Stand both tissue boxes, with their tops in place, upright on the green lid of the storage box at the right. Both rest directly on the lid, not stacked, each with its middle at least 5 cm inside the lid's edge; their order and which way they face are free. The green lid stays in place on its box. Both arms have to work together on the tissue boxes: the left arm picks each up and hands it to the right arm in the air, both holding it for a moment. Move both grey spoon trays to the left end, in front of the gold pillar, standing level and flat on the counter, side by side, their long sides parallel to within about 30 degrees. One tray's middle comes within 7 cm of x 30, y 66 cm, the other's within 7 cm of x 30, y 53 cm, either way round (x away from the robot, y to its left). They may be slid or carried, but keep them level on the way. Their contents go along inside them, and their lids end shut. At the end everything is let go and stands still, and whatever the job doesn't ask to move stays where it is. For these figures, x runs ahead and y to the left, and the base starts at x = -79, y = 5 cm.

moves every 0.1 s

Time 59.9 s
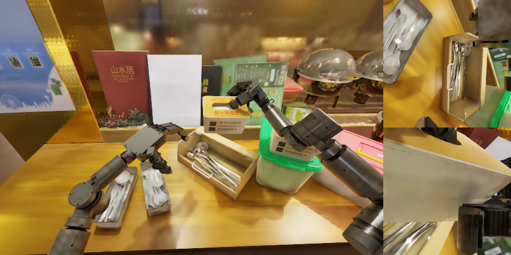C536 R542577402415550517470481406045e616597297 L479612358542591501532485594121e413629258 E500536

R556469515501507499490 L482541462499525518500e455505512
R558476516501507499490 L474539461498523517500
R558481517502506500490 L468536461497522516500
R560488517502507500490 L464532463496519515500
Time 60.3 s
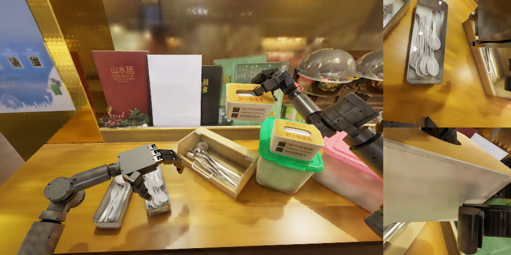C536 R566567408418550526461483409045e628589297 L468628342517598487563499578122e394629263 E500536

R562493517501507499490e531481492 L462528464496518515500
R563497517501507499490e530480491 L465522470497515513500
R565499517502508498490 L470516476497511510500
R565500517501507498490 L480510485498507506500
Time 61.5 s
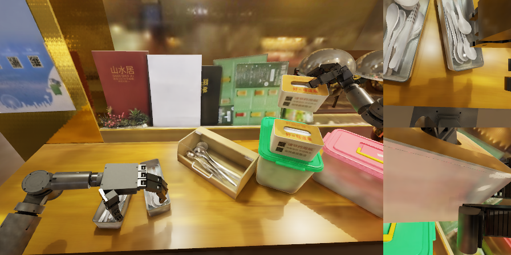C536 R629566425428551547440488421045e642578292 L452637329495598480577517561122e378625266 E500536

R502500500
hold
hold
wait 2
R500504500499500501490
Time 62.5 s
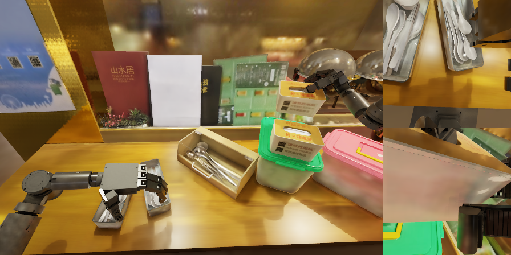C536 R629575425426552544440481422045e642578292 L452637329495598480577517561122e378625266 E500536

R499541499490500504490
R500543499490500504490
R500541500490500504490
R500536500492500503490
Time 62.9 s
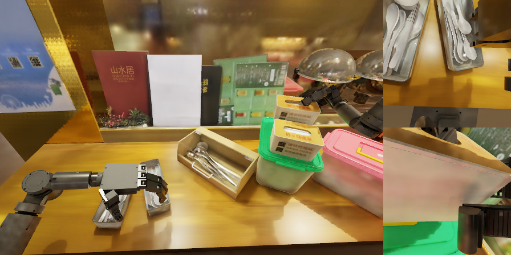C536 R630592424424554537441467426045e642577292 L452637329495598480577517561122e378625266 E500536

R500531499494500503490
R499523499497500502490
R499517500
R500511500e499499501
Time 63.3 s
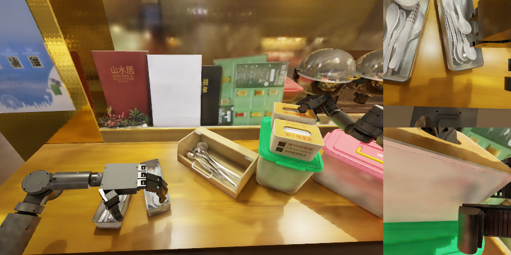C536 R629601424422552535442462428045e641580293 L452637329495598480577517561122e378625266 E500536

R499508500e501496501
R501504500499500498532
R501502500499500500532
R500500500500500500531
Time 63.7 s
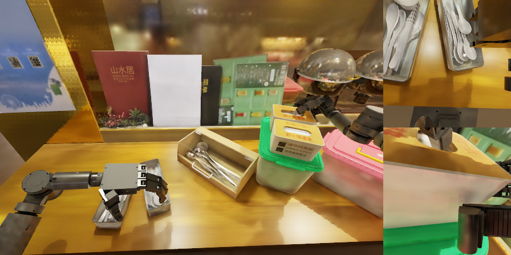C536 R629602424422553534442462428064e641578293 L452637329495598480577517561122e378625266 E500536

hold
hold
hold
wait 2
R500498499
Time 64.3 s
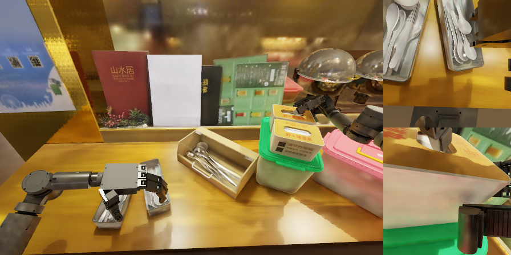C536 R629602424422553534443462427064e641578293 L452637329495598480577517561122e378625266 E500536

R500495499
R503485498503500498500
R506476497505500496500
R509465496507501493506
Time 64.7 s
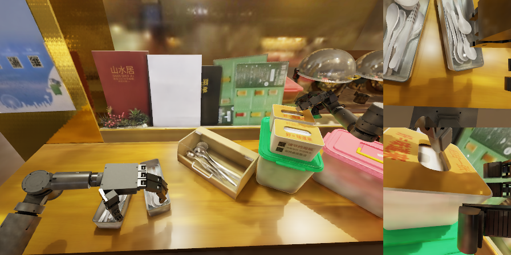C536 R630594423424554537441468426066e644576291 L452637329495598480577517561122e378625266 E500536

R510456495508501491506
R510456496507500492500
R511459497506500492500
R507471498504500495500
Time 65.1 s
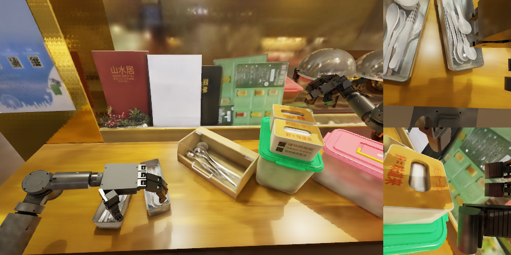C536 R634576422431559543438483424069e648572289 L452637329495598480577517561122e378625266 E500536

R503481499502500498500
R501491500
R500497500
hold
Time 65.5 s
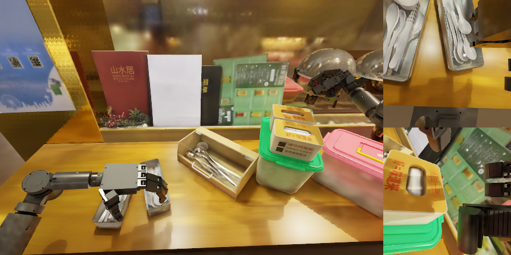C536 R635573422432559543438484424069e649570289 L452637329495598480577517561122e378625266 E500536

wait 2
B499505497
B498509494
B497514492
B496518490
B496519489
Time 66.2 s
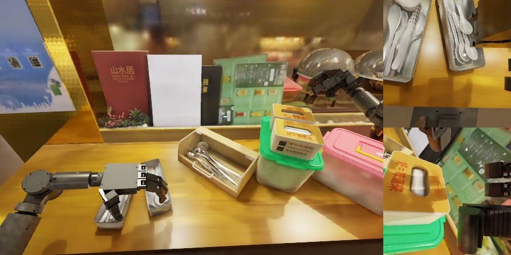C536 R635573422432559543438484424069e649570289 L452637329495598480577517561122e378625266 E500536

B496520489
B496519489
B496519489
B496519488
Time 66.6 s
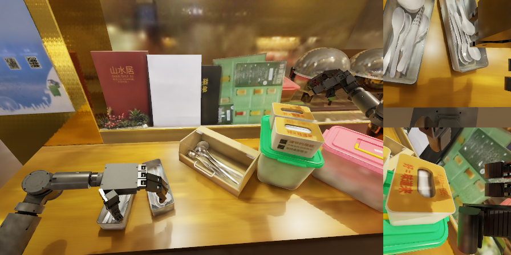C536 R635573422432559543438484424069e649570289 L452637329495598480577517561122e378625266 E500536

B496519488
B496520488
B496520489
B496520489
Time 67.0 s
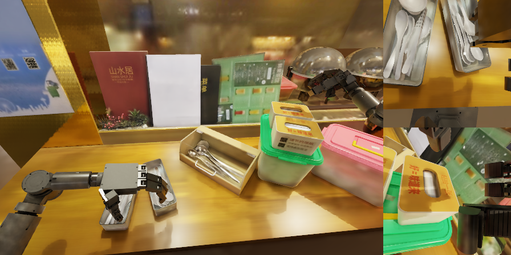C536 R635573422432559543438484424069e649570289 L452637329495598480577517561122e378625266 E500536

B496519488
B496519488
B496519488
B496519489
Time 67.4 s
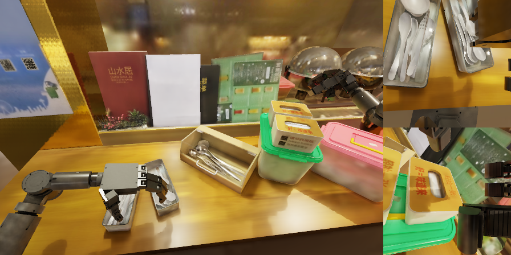C536 R635573422432559543438484424069e649570289 L452637329495598480577517561122e378625266 E500536

B496519489
B495519489
B495519488
B495519488
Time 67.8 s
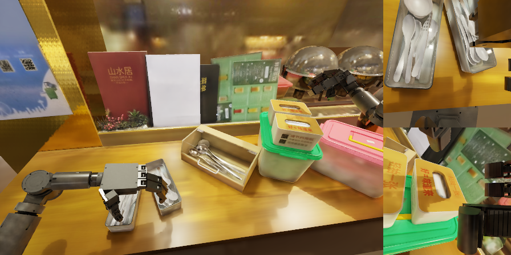C536 R635573422432559543438484424069e649570289 L452637329495598480577517561122e378625266 E500536

B496520488
B496520488
B496520488
B496520488
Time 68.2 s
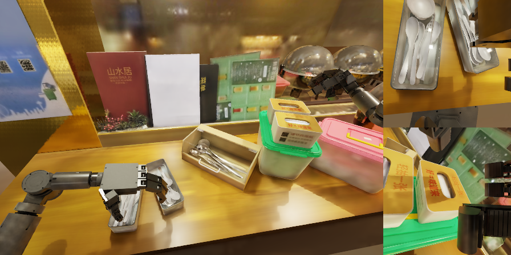C536 R635573422432559543438484424069e649570289 L452637329495598480577517561122e378625266 E500536

B496519489
B496519489
B496519489
B497519488
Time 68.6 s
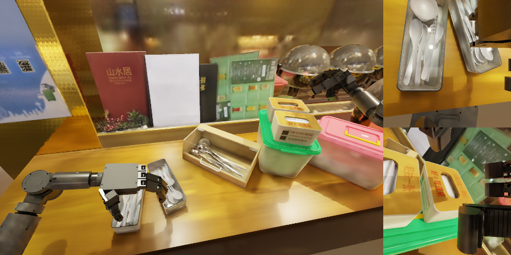C536 R635573422432559543438484424069e649570289 L452637329495598480577517561122e378625266 E500536

B497519488
B497519488
B497520488
B497520488
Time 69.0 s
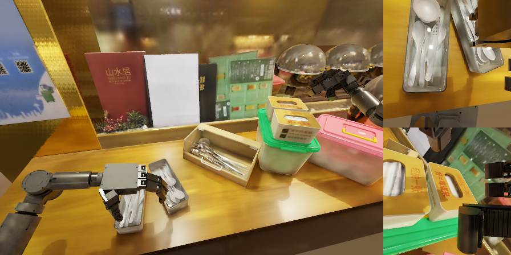C536 R635573422432559543438484424069e649570289 L452637329495598480577517561122e378625266 E500536

B497520489
B497520489
B497520489
B497519488
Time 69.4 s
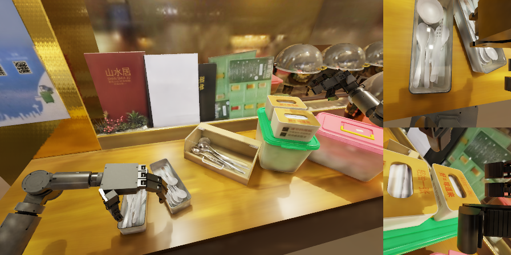C536 R635573422432559543438484424069e649570289 L452637329495598480577517561122e378625266 E500536

B497519488
B497519488
B498520488
B498520488
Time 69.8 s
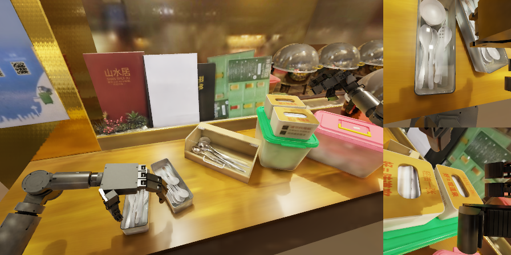C536 R635573422432559543438484424069e649570289 L452637329495598480577517561122e378625266 E500536

B498520488
B497520489
B497520489
B497520489
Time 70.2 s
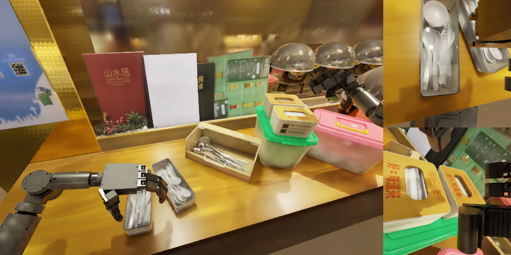C536 R635573422432559543438484424069e649570289 L452637329495598480577517561122e378625266 E500536

B497520488
B497519488
B497519488
B498519488
